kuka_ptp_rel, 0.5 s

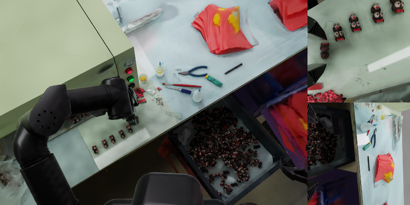R joints 36 -25 -78 -153 -27 69 71, 261 -436 201, 76 31 -58, 39 -92 2, 94. L joints -124 23 -135 -103 -93 -45 22, 439 122 39, 2 -13 -99, 98 17 0, 44. Camera 51 16 1142, 38 2 -92, 1 -100 -2

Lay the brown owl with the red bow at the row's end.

L: PTP_REL {A1 2.59, A2 -0.33, A3 -0.25, A4 1.09, A5 0.65, A6 0.46, A7 -2.33}
L: GRIP(44.1)
